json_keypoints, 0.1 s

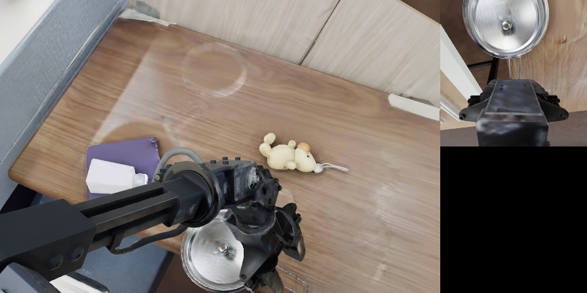R 175 -115 74, -6 -39 -92, 98 -18 2, 39. Camera -4 -120 617, 46 21 -86, 41 -91 0
{"arm": {"points": [181.4, -68.8, 184.7, 145.5, -110.1, 74.0, 203.5, -120.9, 74.9]}}

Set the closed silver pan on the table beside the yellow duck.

{"arm": {"points": [181.4, -70.3, 174.6, 142.9, -110.8, 64.3, 201.7, -122.7, 64.4]}}
